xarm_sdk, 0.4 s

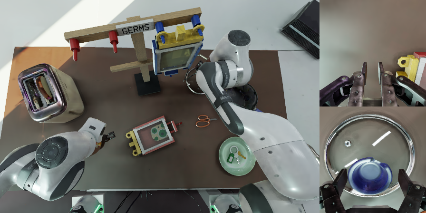R 737 -255 46, -1 0 -100, -67 -74 1, 82. L 412 247 93, 0 0 -100, 38 -92 0, 24. Camera 470 4 763, 15 -2 -99, 0 -100 2
right.set_servo_cartesian([736.8, -255.1, 45.9, 179.4, 0.4, -42.3])
right.set_gripper_position(784)
left.set_servo_cartesian([412.3, 246.6, 93.4, -179.8, 0.0, 22.5])
left.set_gripper_position(231)

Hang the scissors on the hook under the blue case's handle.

right.set_servo_cartesian([739.5, -254.6, 49.6, 179.7, 0.2, -41.7])
right.set_gripper_position(790)
left.set_servo_cartesian([412.3, 246.6, 93.5, -179.8, 0.0, 22.6])
left.set_gripper_position(228)
